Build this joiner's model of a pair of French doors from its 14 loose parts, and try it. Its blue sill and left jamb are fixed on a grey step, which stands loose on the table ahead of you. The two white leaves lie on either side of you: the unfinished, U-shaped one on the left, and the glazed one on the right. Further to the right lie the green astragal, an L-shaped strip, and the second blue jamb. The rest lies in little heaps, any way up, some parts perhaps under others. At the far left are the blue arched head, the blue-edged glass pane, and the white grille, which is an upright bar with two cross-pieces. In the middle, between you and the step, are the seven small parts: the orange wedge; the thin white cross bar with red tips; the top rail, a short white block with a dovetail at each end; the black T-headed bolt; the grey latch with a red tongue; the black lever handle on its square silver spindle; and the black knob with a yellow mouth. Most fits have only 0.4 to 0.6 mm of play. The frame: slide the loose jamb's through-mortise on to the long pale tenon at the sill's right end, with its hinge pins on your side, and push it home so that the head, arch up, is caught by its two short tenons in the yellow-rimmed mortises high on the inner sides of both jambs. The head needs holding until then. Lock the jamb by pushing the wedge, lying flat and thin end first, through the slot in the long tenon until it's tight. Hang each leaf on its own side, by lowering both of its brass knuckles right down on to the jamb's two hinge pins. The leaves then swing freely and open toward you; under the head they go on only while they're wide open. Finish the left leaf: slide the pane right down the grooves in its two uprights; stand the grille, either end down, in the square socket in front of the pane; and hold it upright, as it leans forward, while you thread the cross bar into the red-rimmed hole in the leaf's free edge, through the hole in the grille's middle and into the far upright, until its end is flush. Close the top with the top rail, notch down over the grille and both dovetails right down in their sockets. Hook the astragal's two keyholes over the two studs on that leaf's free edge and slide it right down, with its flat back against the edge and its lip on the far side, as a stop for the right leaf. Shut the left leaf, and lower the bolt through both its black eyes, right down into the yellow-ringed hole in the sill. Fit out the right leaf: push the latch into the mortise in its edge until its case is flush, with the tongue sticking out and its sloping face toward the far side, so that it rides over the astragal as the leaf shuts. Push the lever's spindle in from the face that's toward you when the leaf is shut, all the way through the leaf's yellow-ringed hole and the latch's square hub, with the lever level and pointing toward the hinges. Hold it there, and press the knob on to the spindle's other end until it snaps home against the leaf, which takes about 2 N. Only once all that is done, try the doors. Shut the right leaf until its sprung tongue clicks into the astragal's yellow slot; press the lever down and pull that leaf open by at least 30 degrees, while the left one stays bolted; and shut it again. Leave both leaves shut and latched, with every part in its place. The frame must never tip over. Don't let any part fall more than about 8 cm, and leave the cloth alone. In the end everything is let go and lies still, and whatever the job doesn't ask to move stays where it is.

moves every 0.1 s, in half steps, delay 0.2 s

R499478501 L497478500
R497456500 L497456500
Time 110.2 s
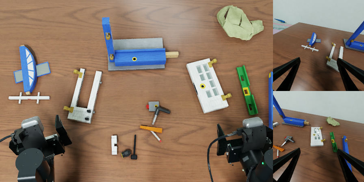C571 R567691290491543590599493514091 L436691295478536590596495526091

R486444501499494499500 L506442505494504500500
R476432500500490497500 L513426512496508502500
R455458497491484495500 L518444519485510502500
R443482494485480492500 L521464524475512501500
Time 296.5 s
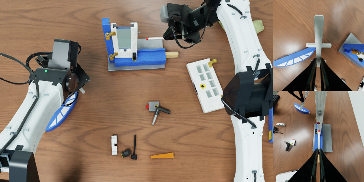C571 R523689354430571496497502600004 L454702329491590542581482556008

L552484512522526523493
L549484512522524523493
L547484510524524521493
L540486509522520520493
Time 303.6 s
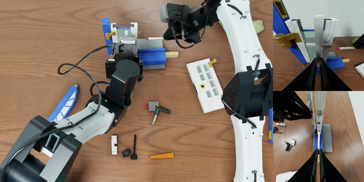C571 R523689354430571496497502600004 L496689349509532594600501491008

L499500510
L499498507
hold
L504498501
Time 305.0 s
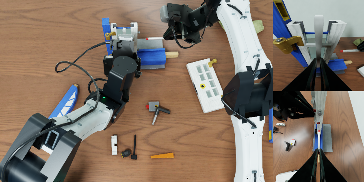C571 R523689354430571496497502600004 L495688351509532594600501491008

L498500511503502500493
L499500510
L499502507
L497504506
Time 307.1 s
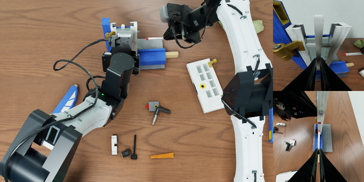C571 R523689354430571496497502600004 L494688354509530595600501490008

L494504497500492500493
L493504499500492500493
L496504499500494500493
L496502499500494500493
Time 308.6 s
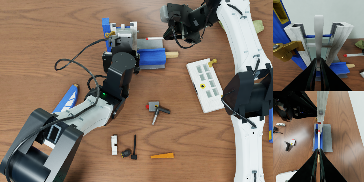C571 R523689354430571496497502600004 L494688354507530595600501492008

hold
hold
hold
hold
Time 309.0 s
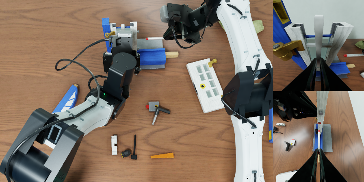C571 R523689354430571496497502600004 L494688354507530595600501493008

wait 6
L511498497500502497493
L522496493501504496493
L531496493501506496493
L528496496501506496493
L523498499503504497493
L518502501503500497493
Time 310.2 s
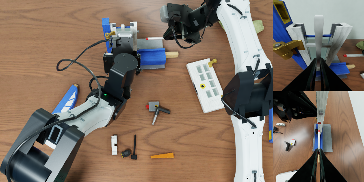C571 R523689354430571496497502600004 L494688354505530595600500495008

L514506502501498499493
L509508502500494497493
L504504504501494499493
L502502507501492499493
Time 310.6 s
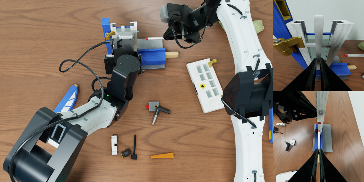C571 R523689354430571496497502600004 L494689353502529596600500498008

L505502507501494499493
L505500507501494499493
L506500505
L506500505
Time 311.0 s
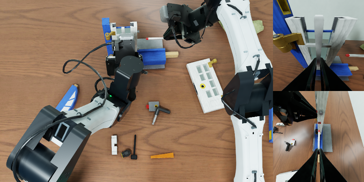C571 R523689354430571496497502600004 L494690353498529596600500502008

L506500505
L506500505
L506498505
L506498503
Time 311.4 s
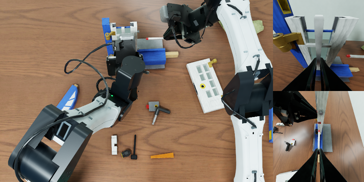C571 R523689354430571496497502600004 L494690353496529596600500504008

L506496503
L506498503
L504498501
L506498500
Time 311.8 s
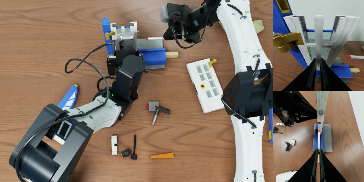C571 R523689354430571496497502600004 L494690354496529596600500505008

L506498500
L504498501
L504498501
L504498501
L504498501
L503498500
L503500500
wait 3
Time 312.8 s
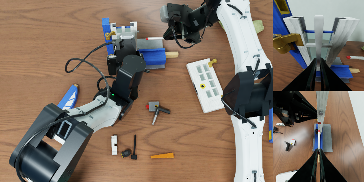C571 R523689354430571496497502600004 L494690354496529596600500504008

hold
L500502500
L499504501501502501493
L499506501
L497510500
L499516499
L499520499
L499522499
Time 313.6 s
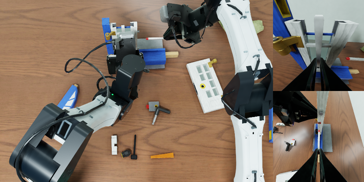C571 R523689354430571496497502600004 L494689354496527596600499504008

L499524499
L499524499500500503493
L499526499
L497526497
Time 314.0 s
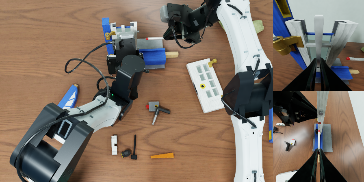C571 R523689354430571496497502600004 L494689355496526596600499504008

L497526497
L497526497494502503493
L497526497494502503493
L497526497
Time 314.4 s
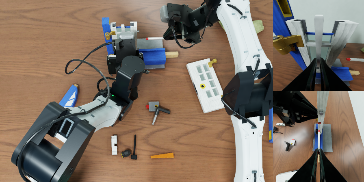C571 R523689354430571496497502600004 L494689355496525597600499505008

L497526497
L497524497
L497524497
L497524497
L498524496
L498518496
L497512494
L498512496
L500512494
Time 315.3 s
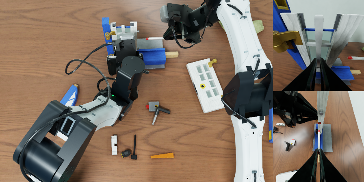C571 R523689354430571496497502600004 L494691355496526596600500504008

L501512493500502503493
L501510493
L501508493
L501506493500502503493
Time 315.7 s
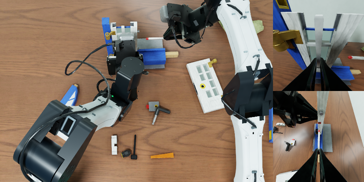C571 R523689354430571496497502600004 L494691355497525597600500504008

L503498494
L501494496
L500494497
L500494497
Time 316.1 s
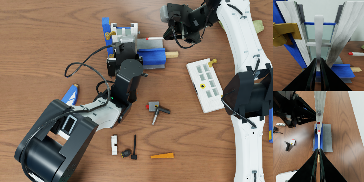C571 R523689354430571496497502600004 L494693354498526597600500502008

L500494497
L500494497
L500494497
L500496497
L500496497
L499496499
L497496500
L497496500
L499496499
L499496499
L499496499
L497496500
L499496499
L499496499
L497496500
L497496500
L497496500
L497496500
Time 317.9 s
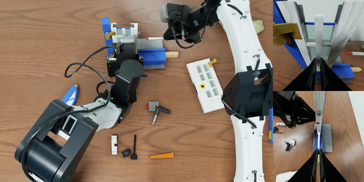C571 R523689354430571496497502600004 L494693354498525597600501502008

L497496500
L497496500
L497496500
L499496501
L497496503
L495496506499502499493
L496496507
L500496508497504497493
L499496510
L499496510
L499496510
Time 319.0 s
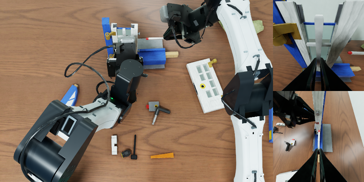C571 R523689354430571496497502600004 L494693354499526596600501501008

L499496510
L499496510
L499496510
L499496510
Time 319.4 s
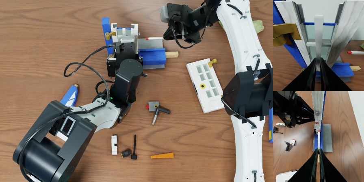C571 R523689354430571496497502600004 L494693354499527596600501500008

L500496508
L500496506
L502496504
L502496504
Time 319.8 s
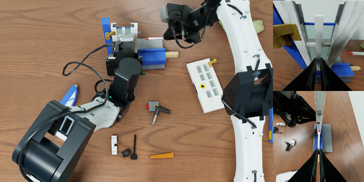C571 R523689354430571496497502600004 L494693354500528596600501500008

L502496504
hold
hold
hold
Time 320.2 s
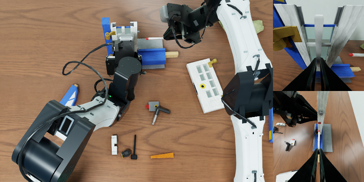C571 R523689354430571496497502600004 L494692355500527596600500500008

hold
L504502498
L504504498500496500493
L504504498500494500493
L504506498500492500493
L504506498500494500493
L504506498
L504506498
